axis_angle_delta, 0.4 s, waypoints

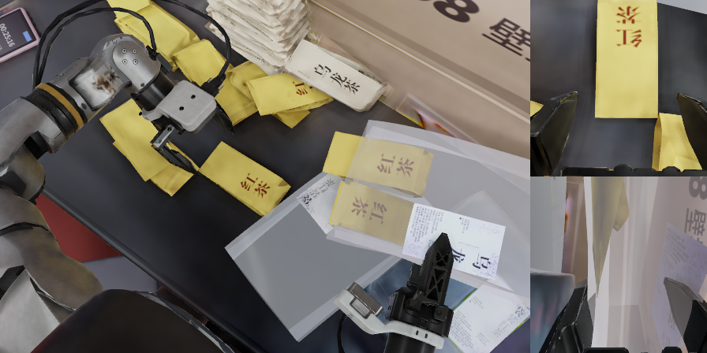R 282 -118 132, 96 29 -1, -1 6 100, 50. L 247 186 38, -1 -72 -69, -100 0 2, 72. Camera 103 -12 697, 23 17 -96, 59 -81 0

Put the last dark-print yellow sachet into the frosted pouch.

right position: 0.0 0.0 0.0; gripper: 0.9
left position: -0.3 -1.7 -2.5; rotation: 0.57 -0.11 -0.81 2.0; gripper: 6.6
